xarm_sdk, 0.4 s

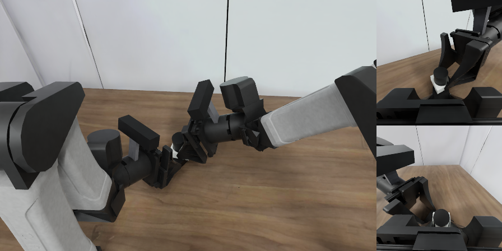R 349 147 33, 12 90 -41, 99 -13 2, 45. L 319 179 12, 79 -54 -31, -57 -82 0, 41. Camera -99 48 558, 70 14 -70, 14 -99 -5
right.set_servo_cartesian([348.9, 147.4, 33.3, 177.0, -65.8, 85.4])
right.set_gripper_position(514)
left.set_servo_cartesian([319.5, 179.3, 12.4, 180.0, -72.2, -34.4])
left.set_gripper_position(473)

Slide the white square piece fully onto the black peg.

right.set_servo_cartesian([347.3, 146.3, 30.9, 178.3, -65.5, 84.3])
right.set_gripper_position(669)
left.set_servo_cartesian([318.2, 179.1, 10.6, 178.0, -71.6, -32.6])
left.set_gripper_position(0)
